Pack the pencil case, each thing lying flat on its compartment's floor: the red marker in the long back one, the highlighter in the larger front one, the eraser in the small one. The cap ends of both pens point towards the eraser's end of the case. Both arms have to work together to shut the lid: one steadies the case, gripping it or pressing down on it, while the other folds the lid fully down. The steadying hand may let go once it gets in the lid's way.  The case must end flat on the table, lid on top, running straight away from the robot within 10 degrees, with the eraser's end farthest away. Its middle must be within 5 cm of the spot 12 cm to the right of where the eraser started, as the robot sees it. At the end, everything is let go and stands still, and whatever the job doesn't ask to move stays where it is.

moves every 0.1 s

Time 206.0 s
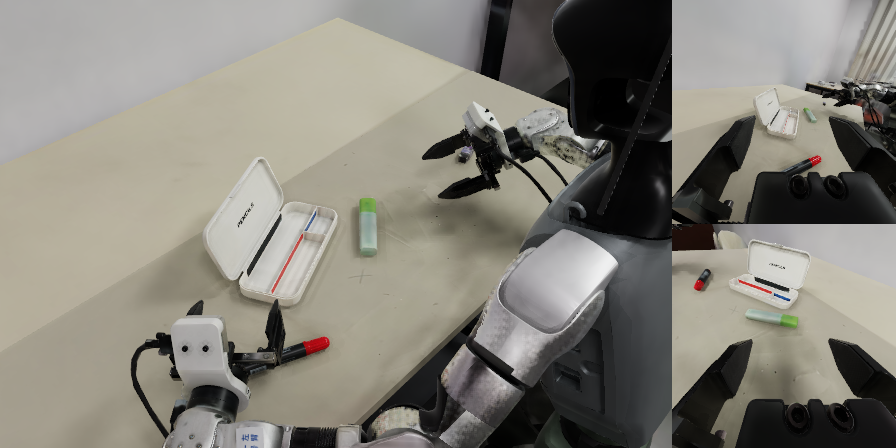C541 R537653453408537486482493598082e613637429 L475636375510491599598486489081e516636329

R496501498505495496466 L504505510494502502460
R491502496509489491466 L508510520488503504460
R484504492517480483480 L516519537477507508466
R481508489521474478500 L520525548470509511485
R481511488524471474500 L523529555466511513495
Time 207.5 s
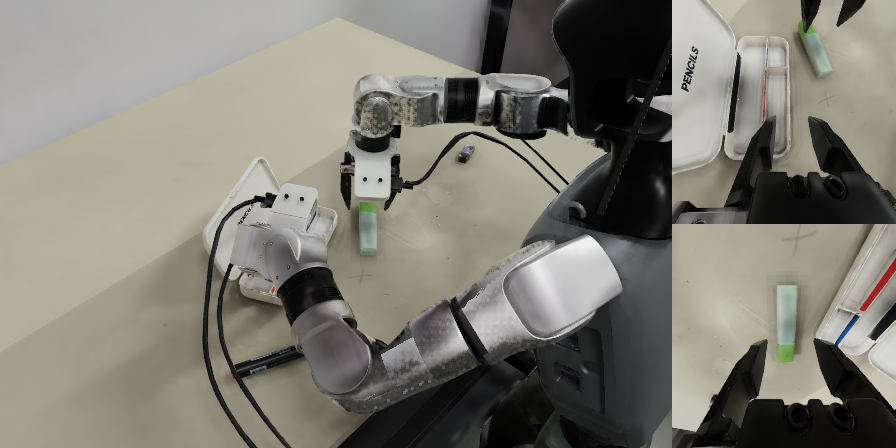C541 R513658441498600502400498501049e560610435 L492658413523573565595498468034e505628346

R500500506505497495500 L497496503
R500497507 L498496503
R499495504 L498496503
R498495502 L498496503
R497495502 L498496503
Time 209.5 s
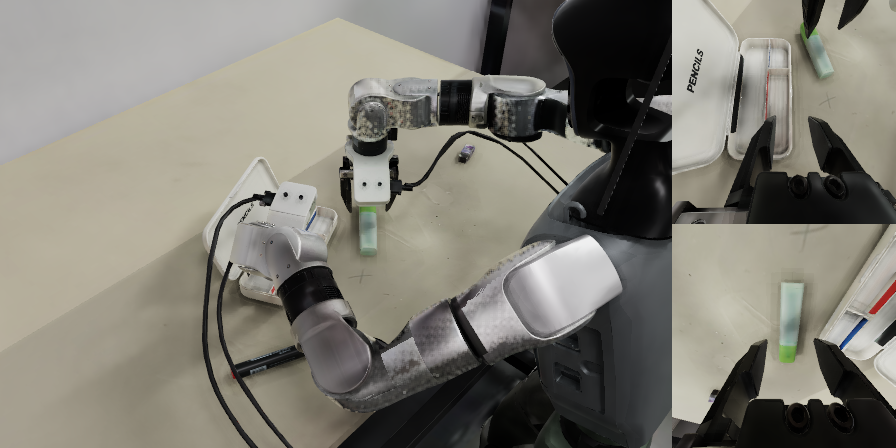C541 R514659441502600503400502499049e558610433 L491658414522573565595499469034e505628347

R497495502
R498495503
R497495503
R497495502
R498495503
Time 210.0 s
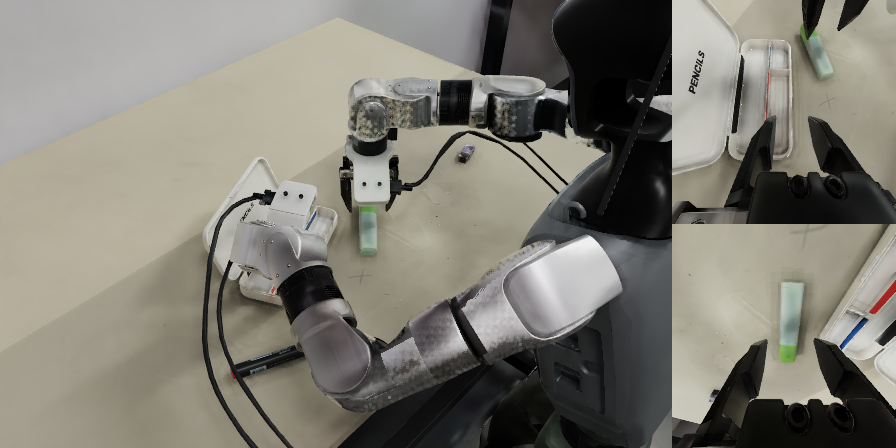C541 R514659442502600503400502500049e558610433 L491657414522572565595499469034e505628347

R497495502
R497495502
R498495503
R498495503
R498495502
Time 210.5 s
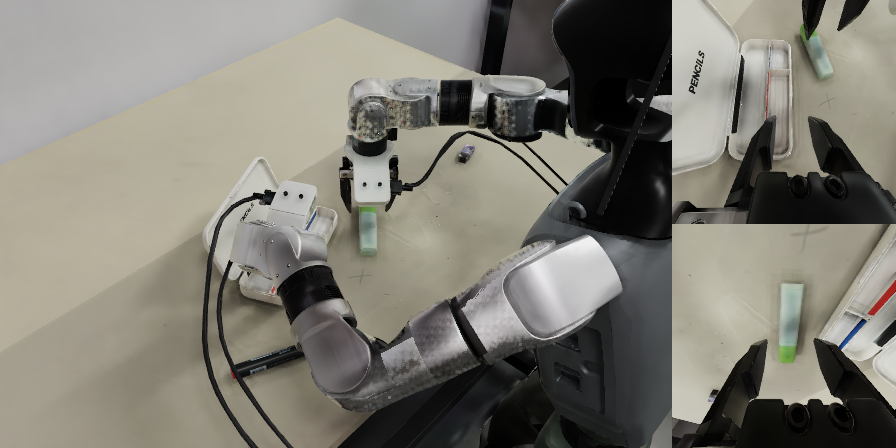C541 R513659441501600503400501499049e558610433 L491657414522572565595499469034e505628347

R498495503
R498495503
R498496503
R498496503
R499504505502502501500 L500508500
R500513505502503501500 L501515501
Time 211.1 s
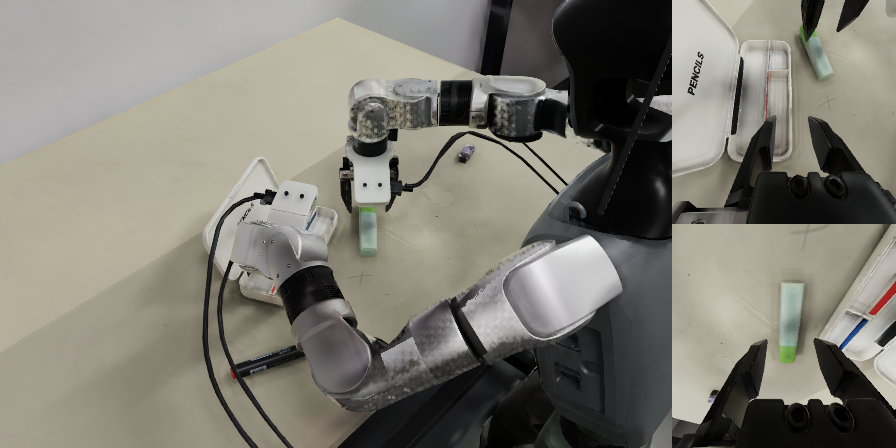C541 R514660442501600503400501500049e559610433 L492658414523572566595499468034e505628347

R500519505502503501500 L501521500
R500520505502503500500 L500524498
R499515505502503500500 L499520498
R499511505502502500500 L499515498499499500500
R499505505 L499510497
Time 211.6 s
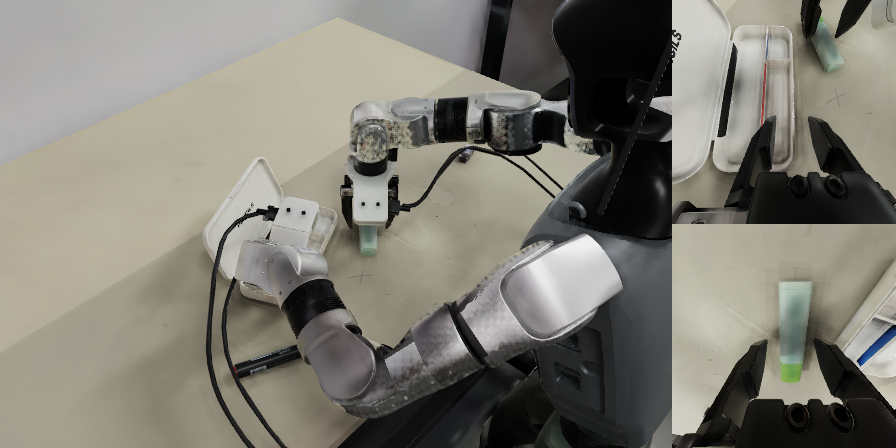C541 R514668442501600503400501504049e558614431 L492665415522572566595499469034e507631347

R499501504 L500507497
R499498504 L500505498
R499498502 L500505498
R499498502 L500505498
R498498502 L500504497
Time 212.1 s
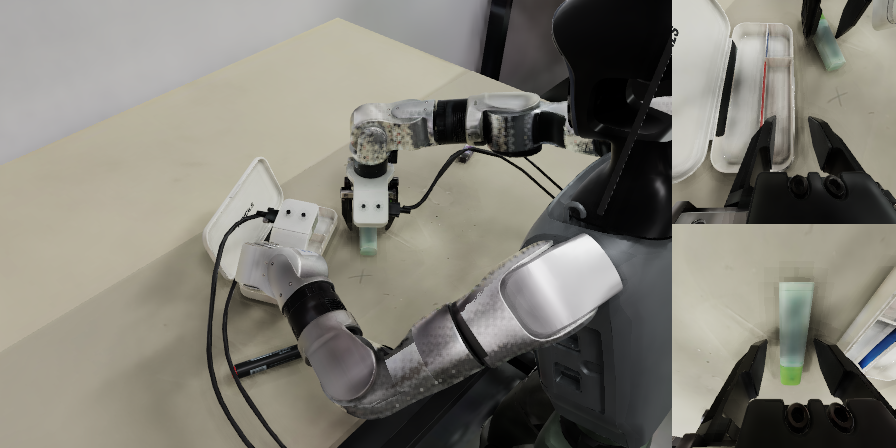C541 R514669442501600503400501503049e558614431 L492665415522572566595499469034e507632347

R499497504 L500504497
R499497504 L500504498
R498497503 L500504498
R499497503 L500504497
R499497503 L501504498
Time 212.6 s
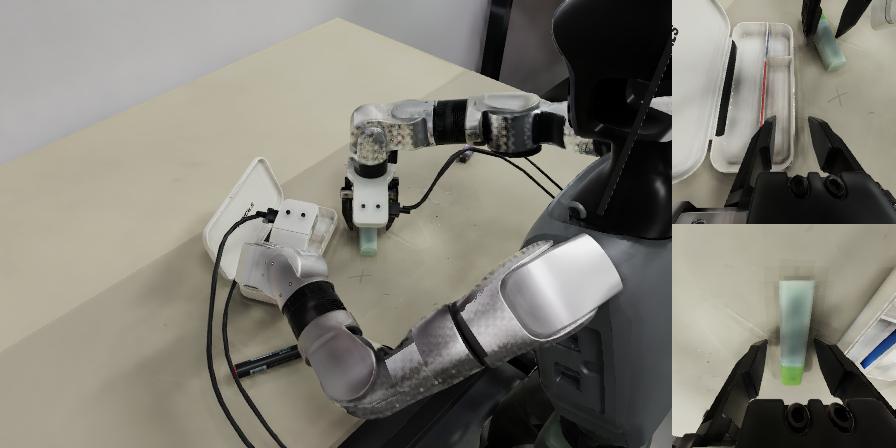C541 R514669442501600503400501503049e558614431 L492665415522572566595499469034e507632347

R498497503 L501504498
R499497504 L501504498
R499497504 L501504498
R498497502 L501504498
R498497503 L501503498
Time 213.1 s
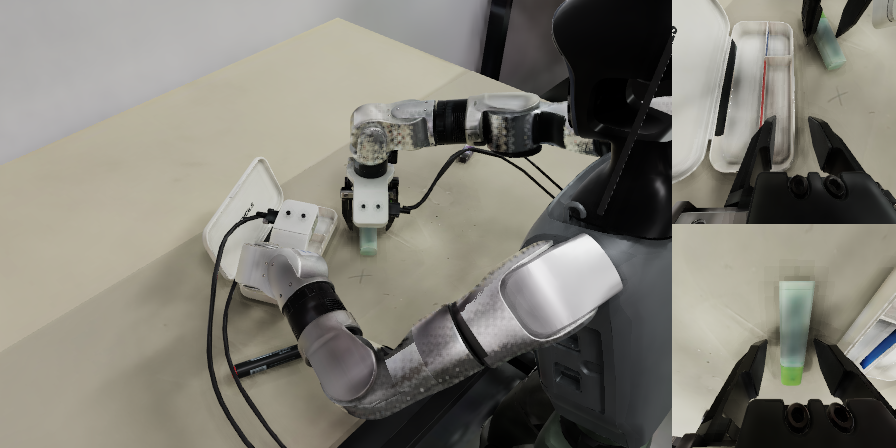C541 R514669442501600503400501504049e558614431 L492665415522572566595499470034e507632347

R499497503 L500503498
R498497503 L500503498
R498496503 L500503498
R499497504 L500503498
R498496503 L500503498
R498496503 L500502498
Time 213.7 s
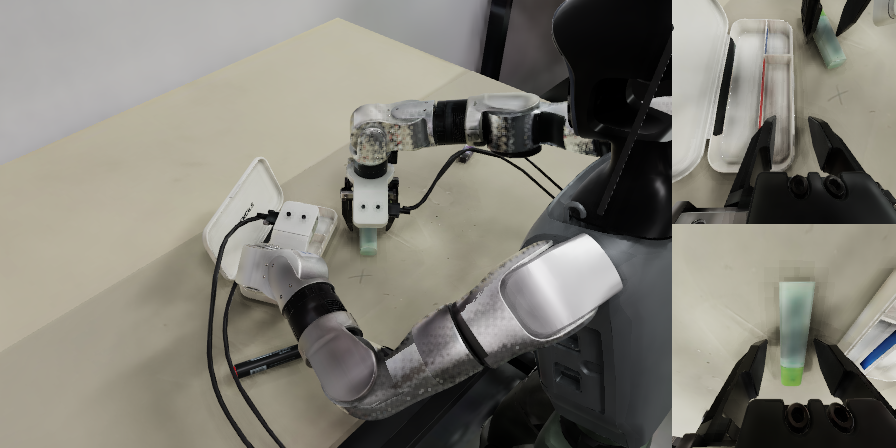C541 R514669442501600503400501504049e558614431 L492666414522572566595499469034e507632347

R499496504
R498496503
R498497503
R498497503
R498497503
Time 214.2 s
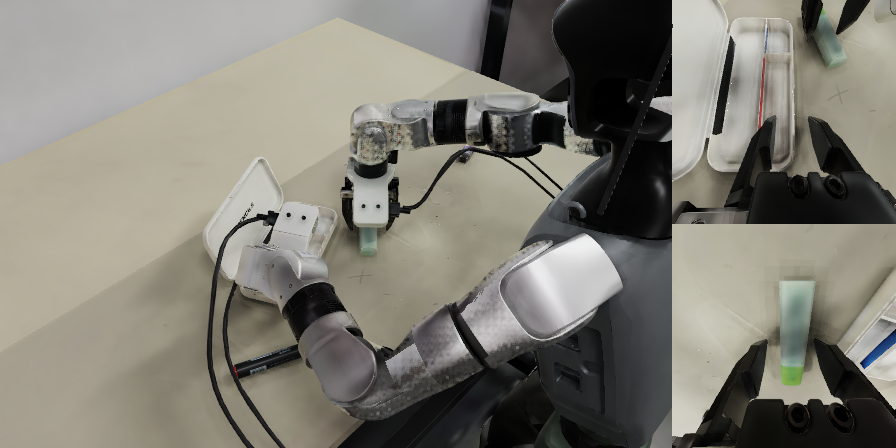C541 R514669442501600503400501504049e558614431 L492666414522572566595499469034e507632347

R498497503
R498497503
R498496503
R498496503
R498496502502500501460 L500500500500500500465
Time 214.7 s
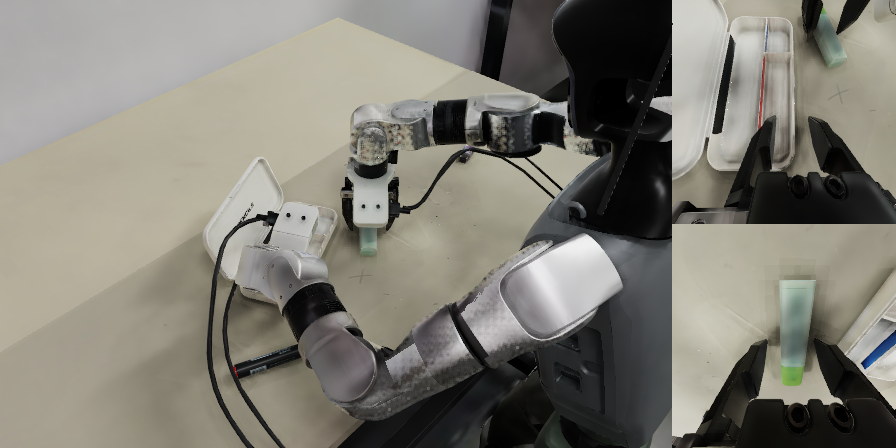C541 R514669442501600503400501504042e558614431 L492666414522572566595499470027e507632347

R498496503502500501460 L500500501500500500466
R498497502502500500466 L500500500500500500480
R499497503502501500476
R499497504502501500476
R498497502502500500476
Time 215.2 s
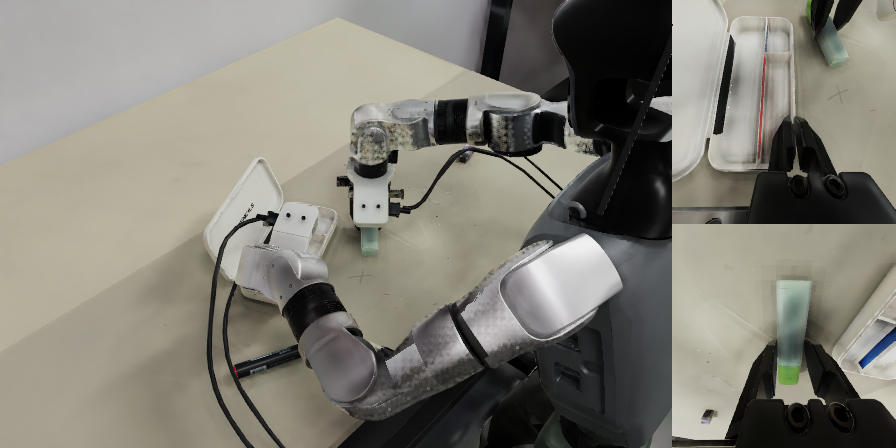C541 R514669442501600503400501504025e558614431 L492666414522572566595499470003e507632347

R499497503
R498497503
R498488502
R499478503
R508464502500503501490
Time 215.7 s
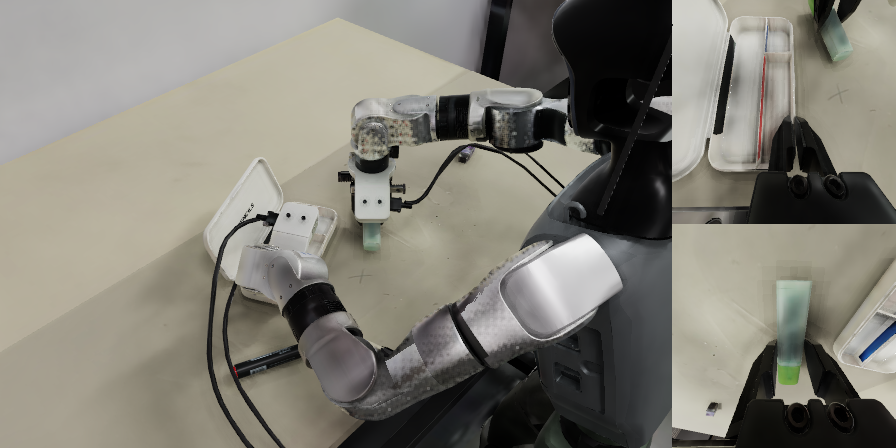C541 R515666444502600505400502504025e561613434 L492666414522572566595499470003e507632347

R516455502498506502490
R537467498494511503490 L508500501
R553484494492514503490e558489533 L515500502500501500498
R563492494491517504490e567487527 L528500503500502500498
R563494491490517504490 L536500504500503499498
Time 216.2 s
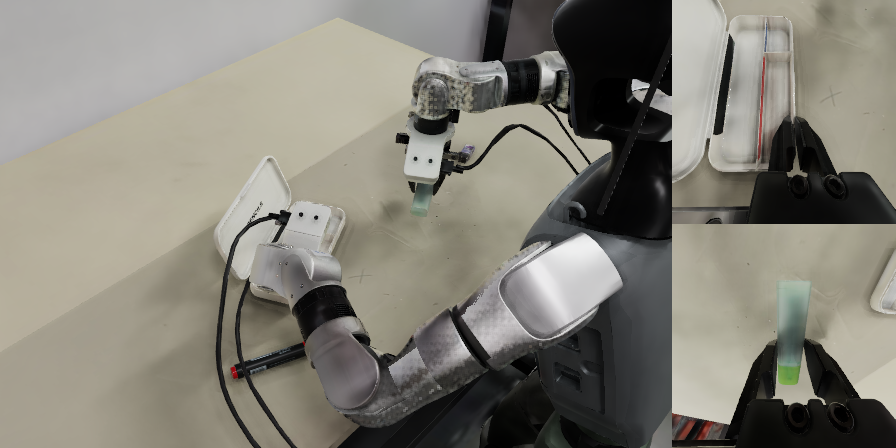C541 R538656447501600498404501527025e582607447 L497666415521573565595501469003e508633346

R552499490490513502490 L544500505501504499498
R536495494493510504490 L545499505501504499498
R513493496497505504490 L545499505500504499498
R502494498499503503490e506488500 L545499505500504499498
R494495500e498488500 L537499504500504500498
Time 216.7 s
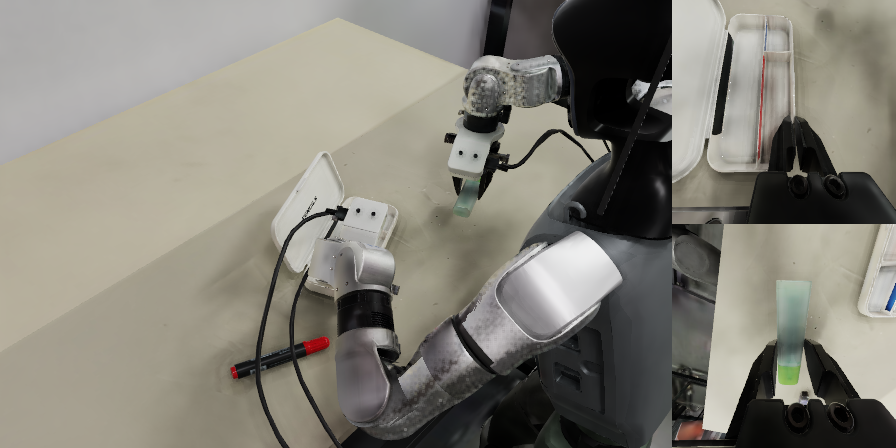C541 R551655445497600491407501537025e598604448 L515666416525572564593499464003e512638346

R498498501 L529500503500503500498
L516500502
R499499502 L509500501
R498498503 L504500501
R497497503 L503500501
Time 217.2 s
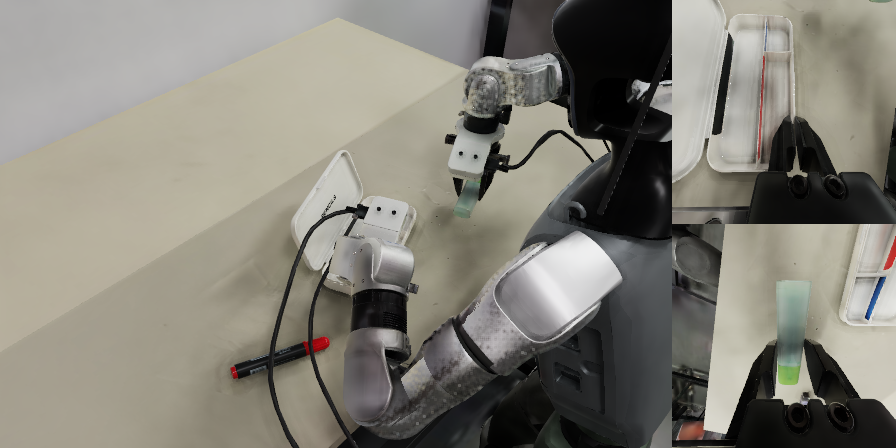C541 R551656445498599490407502538025e597603448 L520666417526573563593500462003e513639347

R498497503 L503500501
R498497503 L503500501
R497497502 L503500501
R497497502 L503500501
R497497503 L503500501
R497497503 L503500501
R497497503 L502500501
R497497502
R497497502
R498498502
R498498502
R498498502
R498498502
R498498502
R498498502 L500499500500500500534
R498498501 L500500500500500500534
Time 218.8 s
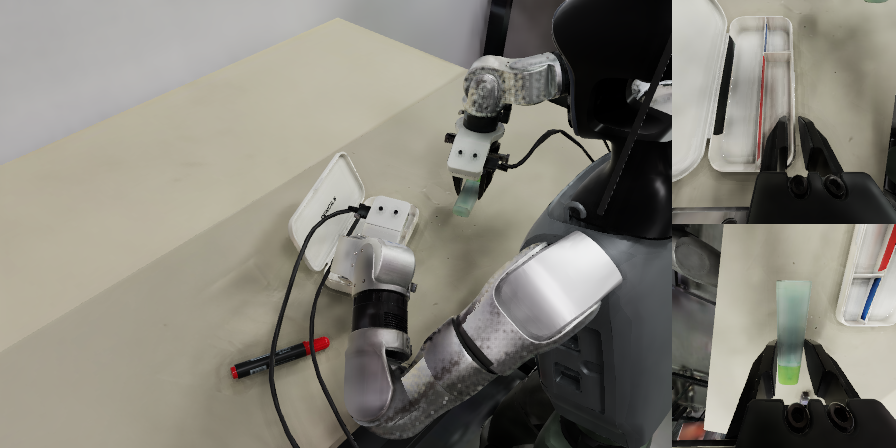C541 R551656445498599490408502538025e597602448 L521666417527572564592500462021e514640347

R499498500 L500500500500500500524
L500500500500500500505
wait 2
R499499501
L499491497
L498482495
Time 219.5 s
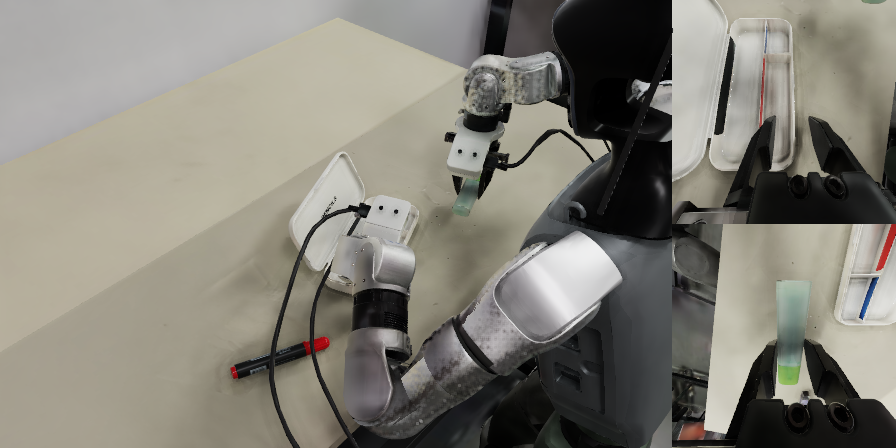C541 R551656446498599490408502538025e596602448 L521665417527572564592500462035e512638346

R491500494 L487472484496505504500
R482500488502500500490 L477468474493511507500
R469501479504500498490 L464480461487519512500
R462503474506500497490e448499495 L459492456483526515500
R458504472507501496490e441497488 L452502452480529518500
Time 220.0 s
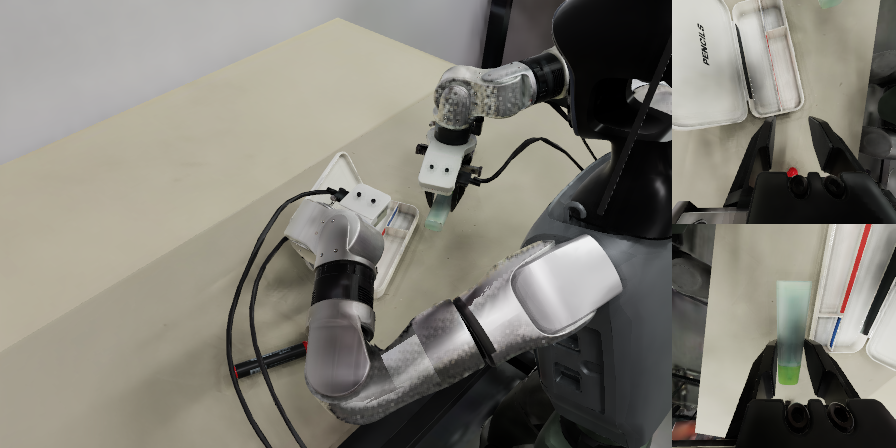C541 R538655436497600494406499535025e582603447 L508655403527586544580506440035e504622340

R460505475507504495490 L448504452479531519500
R461506473506503495490 L446505450479531520500
R459504475507504496490 L443504449479530521500
R465503481507503497490 L451502456482524518500e498481499
R471502489507503499490 L460500464486519515500e498483501
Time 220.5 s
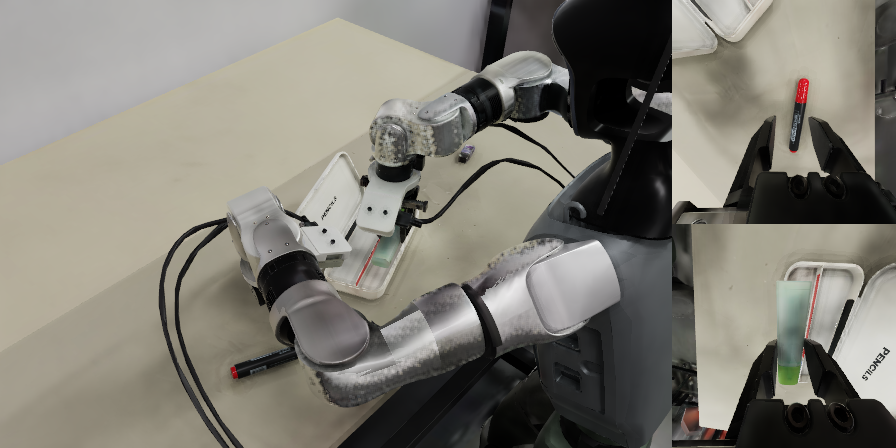C541 R520656422503600501406502535025e560603435 L487657384512599509544503410035e502612338

R485500500505503500490e485494485 L477500478491510508500
R493500503503502500490e494493493 L489502488495503503500
R500500503 L493499495
R501502502 L494497498
L495496499
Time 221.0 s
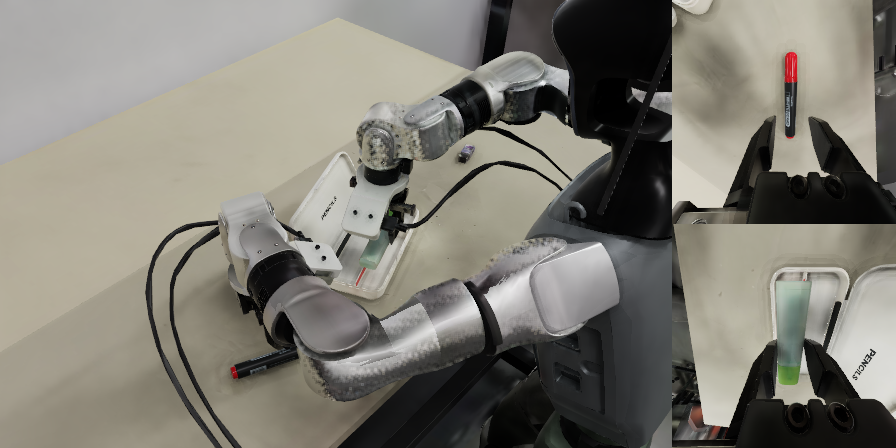C541 R517656422503600503407501538025e557602432 L484658379509600502537499407035e502610338

L495496499
L495497499
L495497499
L495496500
L495496499
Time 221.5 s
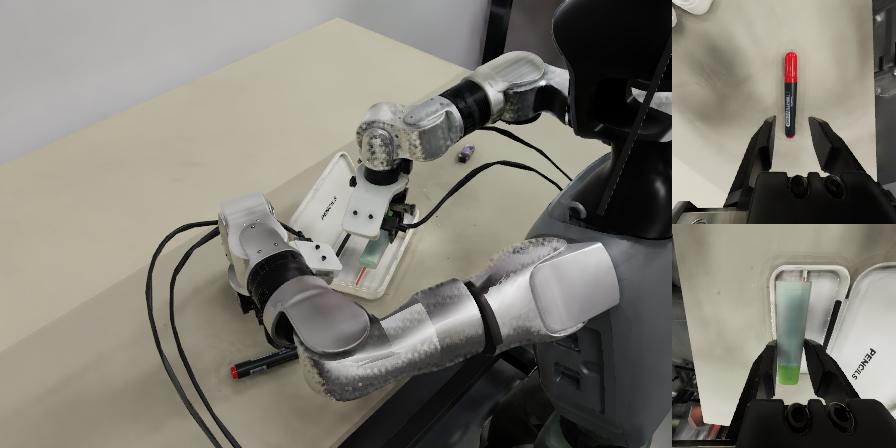C541 R517656422503600504407501538025e557602432 L484658379509600502537499407035e502610338

L495497499
L495497499
L495497499
R500506499 L496507499
R501513498 L498517499
R502518498 L499523499501497501500
R502519499 L498523499501497502500
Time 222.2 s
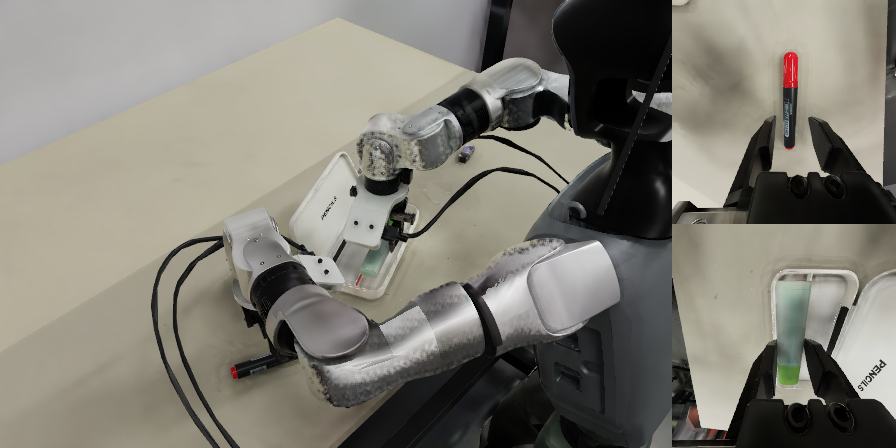C541 R517660421503600504407502537025e556604431 L485664379509600502537498407035e502612338

R501515501 L497518500
R500511502 L495513499e499498502
R500506502 L495506499e499496502
R500504501 L495502498
R500502501 L496499498
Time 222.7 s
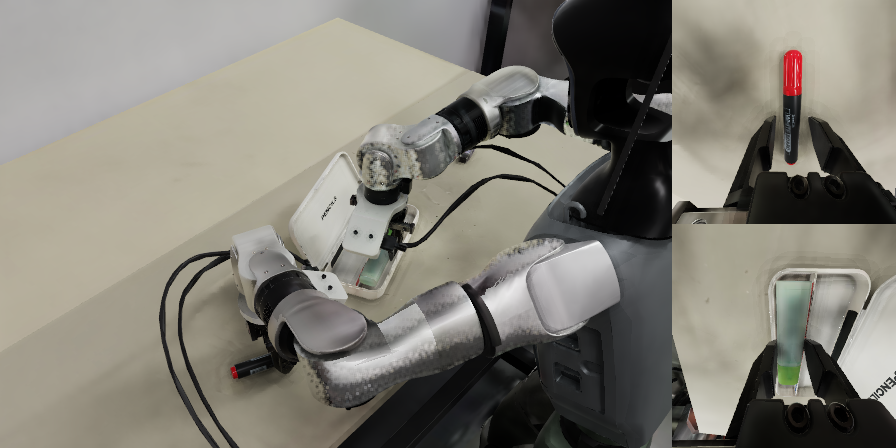C541 R517664421503600504407501538025e556606431 L485669379507600502536499407035e502613339

R500502501 L495498498
R501502501 L495498499
R501502501 L494497499
R501502501 L495497498
R501502501 L495497499
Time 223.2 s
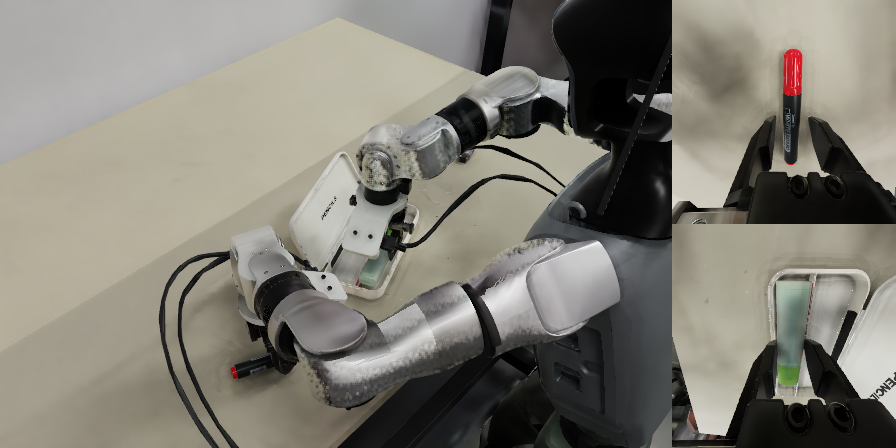C541 R517664421503600504407501538025e556606431 L485670379507600502537499407035e502613339

R501502501 L495497499
R501502501 L495497499
R501502501 L496497499
R501502501 L495497499
R501502501 L495497499
R501502501 L495497499
L495497499
L495497499
L495497499
L495497499
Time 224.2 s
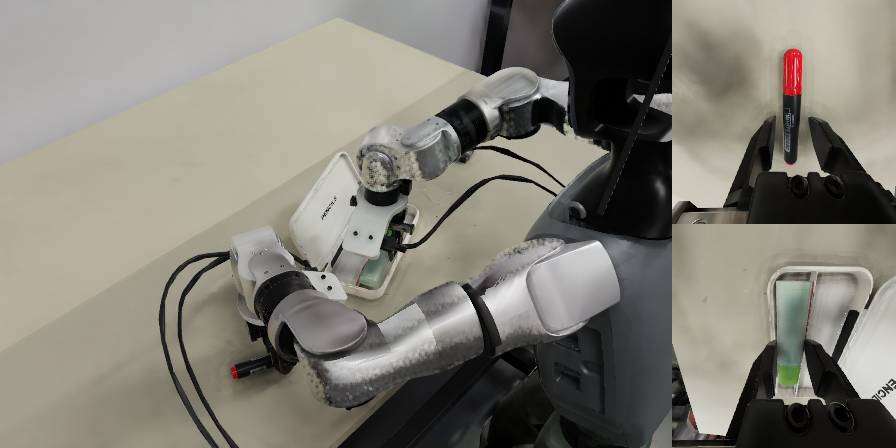C541 R517664421503600504407501538025e556607431 L485670379507600502537499407035e502613339

R500500501501500500514 L495497499500497500465
R500500500501500500509 L495497499500498500465
R500500500500500500506 L495497499501498501479
L496497499501498501484
L496497500501498501484
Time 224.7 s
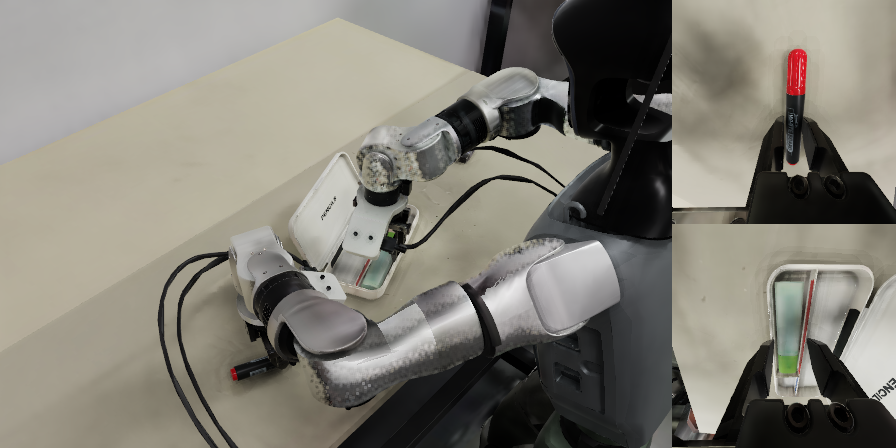C541 R517664421503600505407501538034e556606431 L485669379508600502537499407017e502613339

L496498499500497501484
R500490500 L495498499
R500481500 L495497499
R510476516501501500500 L496489499
R520477532501502501500 L496480499
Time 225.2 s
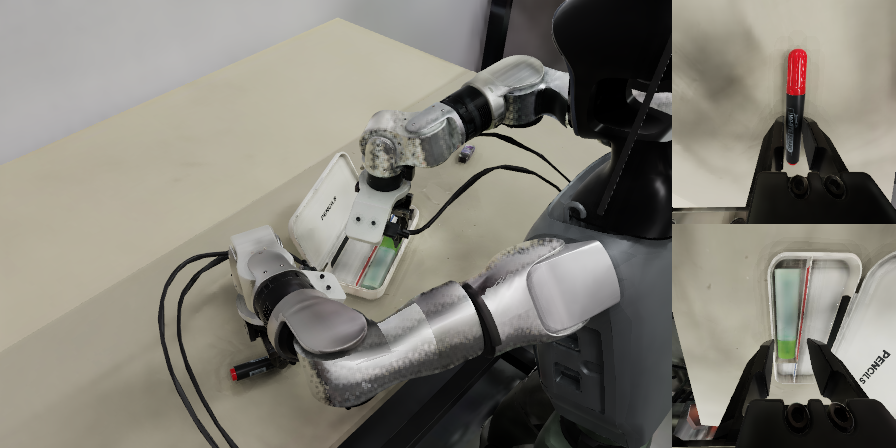C541 R519659426502600507408500539034e559603434 L484668379507600501537498407017e502612339

R530486546502502501500 L501466507501495501490
R533494549503501501500 L505457514502492501490
R535501552503500500500 L517468531503484502490
R533502555504500501500 L527483544504477503490e494493526
R532501556504500502500 L531494553504472504490e494498541
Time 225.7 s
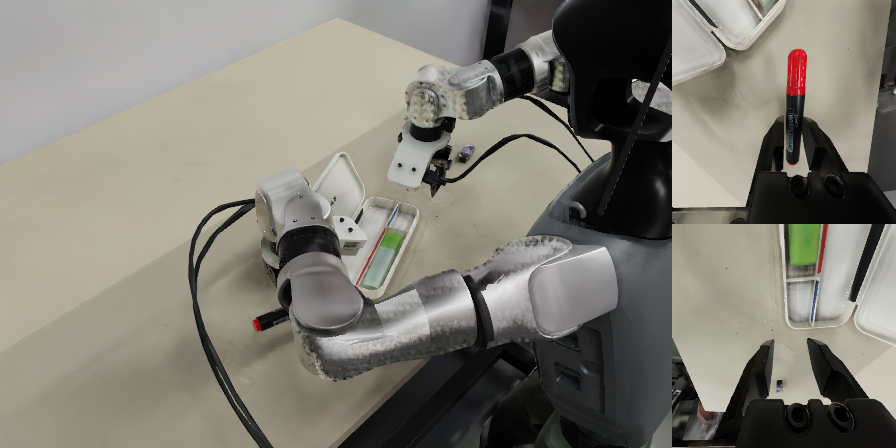C541 R535656451502599511410497544034e577599445 L492657392504600506551503414017e501609346

R532501556504500502500 L529498551503470504490
R532501558504501501500 L526502551502469503490
R532501559504501501500 L519499553503468505490
R533500561504501502500 L512497557504467506490
R535500562504502502500 L508497557504466507490
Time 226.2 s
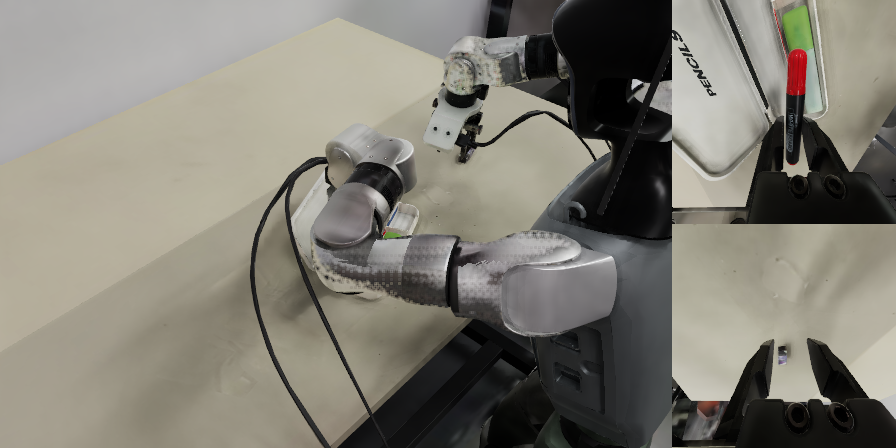C541 R550657477500599517412492547034e588600448 L509658418499599510579507439017e505612372

R529499551503502502500 L502496547503471506490
R524499541503502501500 L497496536503476505490
R513499522 L490495519503484504490
R507499511 L489495508502491503490
R504499504 L488494502501496503490
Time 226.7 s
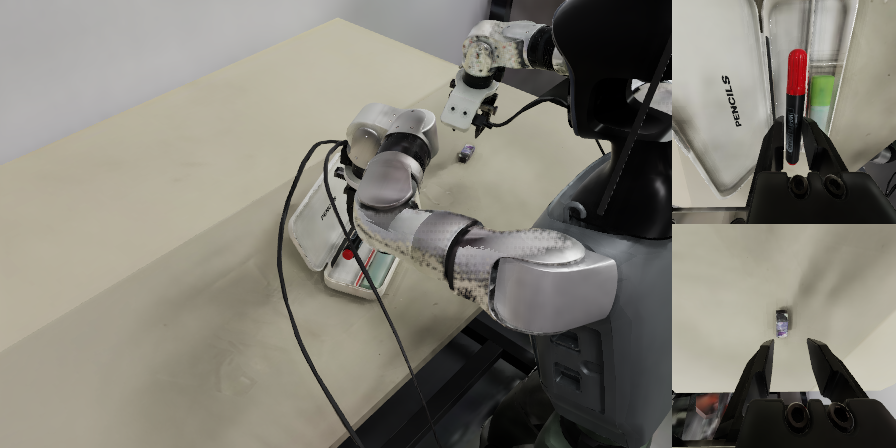C541 R557657490499598520413489547034e588602448 L511659429494599510591510459017e516612386

R502500502 L492494503501498503490
L494494503501498503490
L494495502501498503490
L494495502501498503490
L494494502501498503490
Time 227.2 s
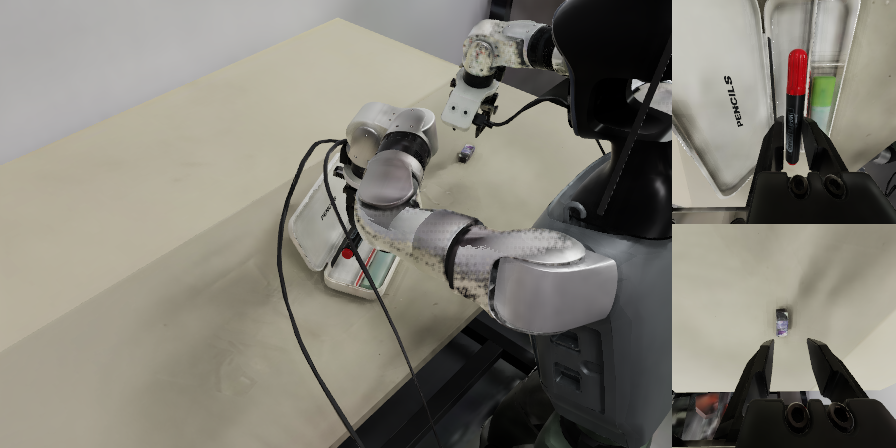C541 R557657490499598520413489548034e587602448 L511659429494599510591510459017e516612386

L493494502501498503490
L493494502502499503490
L494495502502499503490
L494495502501499502490
L494496501e499493500
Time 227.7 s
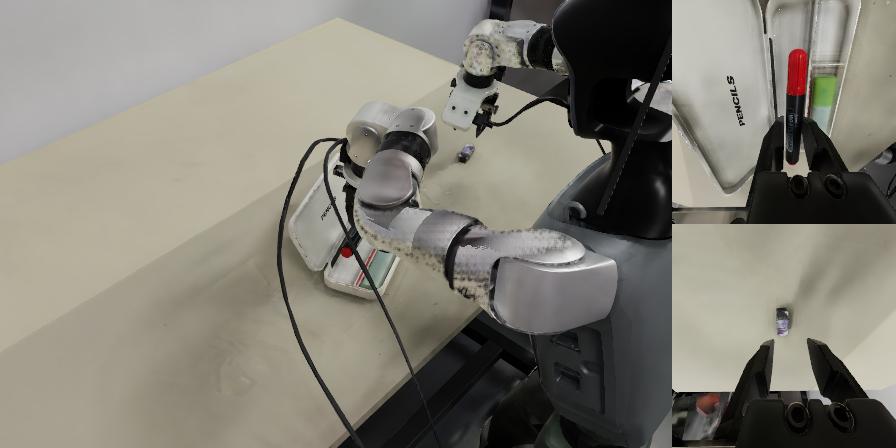C541 R557657491499598520413489548034e587602448 L510658430493599511591511459017e516612386

L494496501
L496496501
L495496501
L494495502501498503490
L494495502501498503490
